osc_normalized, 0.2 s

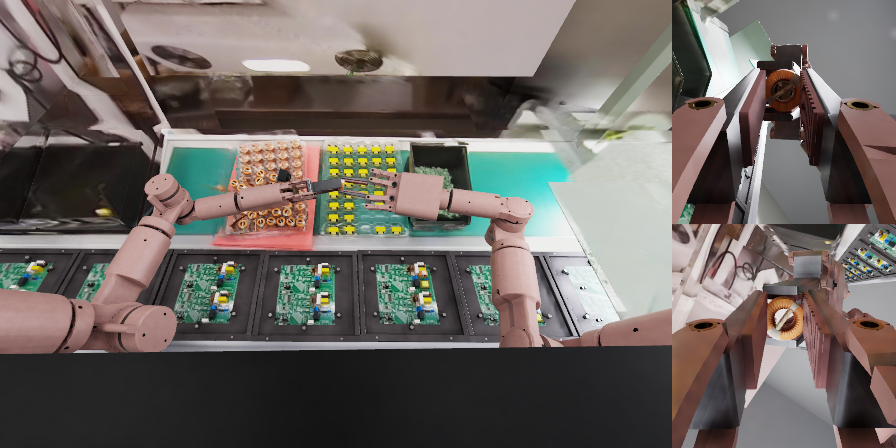R 477 -27 251, 26 96 -7, -83 18 -53, 19. L 478 -2 253, 11 -99 13, -52 5 85, 18. Base. Head 0 56. Camera 63 -1 711, 57 0 -82, -1 -100 0

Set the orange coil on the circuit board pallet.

[0.000, 0.000, 0.000, 0.003, 0.006, -0.002, 0.09, 0.000, 0.000, 0.000, 0.002, -0.005, 0.000, 0.74, 0.000, 0.000, 0.000, 0.000, 0.000]
